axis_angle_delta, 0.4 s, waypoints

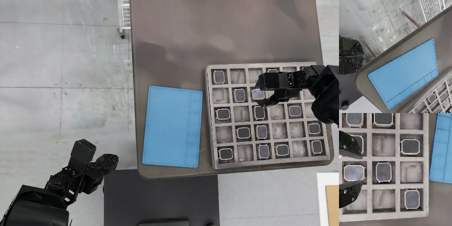R 457 -266 -88, -1 19 -98, 100 5 0, 44. L 247 232 -83, 28 -52 -81, -56 -77 30, 0. Camera 281 190 843, 12 -15 -98, -2 -99 14

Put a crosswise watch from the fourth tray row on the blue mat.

right position: 0.9 -2.4 -1.8; rotation: -0.72 0.44 -0.54 0.6; gripper: 4.3
left position: -0.1 -0.1 -0.1; rotation: -0.86 -0.04 -0.50 0.7
